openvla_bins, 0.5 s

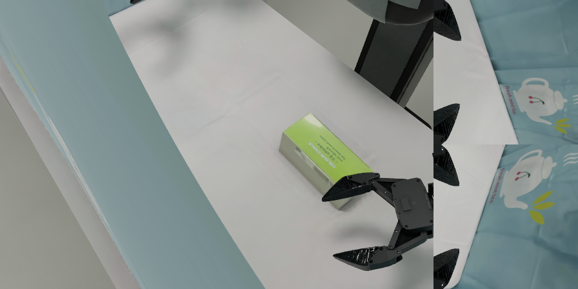R -203 -281 928, -47 87 13, -83 -49 26, 92. L 171 134 784, -93 25 27, -6 -83 55, 92. Camera 894, 0 -52 -85

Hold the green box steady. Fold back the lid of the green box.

128 128 128 128 128 128 255 218 70 183 130 196 164 255
